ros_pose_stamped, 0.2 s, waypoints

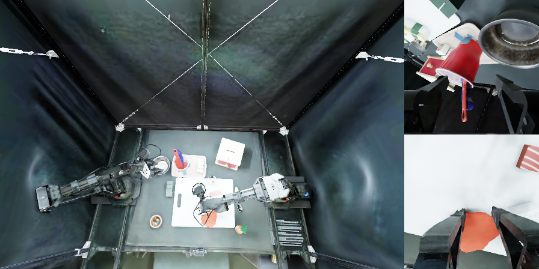R -107 -37 30, 1 -5 -100, 45 -89 5, 33. L 105 247 135, 27 -71 -65, 66 63 -41, 62. Camera -169 8 1127, 44 -1 -90, 2 -100 2
right_pose: {position: {x: -0.1070, y: -0.0369, z: 0.0302}, orientation: {x: 0.973, y: 0.230, z: 0.002, w: 0.025}}
right_gripper: {position: 0.0331}
left_pose: {position: {x: 0.1049, y: 0.2466, z: 0.1352}, orientation: {x: 0.285, y: 0.863, z: -0.323, w: 0.264}}
left_gripper: {position: 0.0624}

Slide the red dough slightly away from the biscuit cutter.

right_pose: {position: {x: -0.1080, y: -0.0306, z: 0.0310}, orientation: {x: 0.974, y: 0.226, z: 0.000, w: 0.011}}
right_gripper: {position: 0.0324}
left_pose: {position: {x: 0.1050, y: 0.2464, z: 0.1355}, orientation: {x: 0.285, y: 0.863, z: -0.324, w: 0.264}}
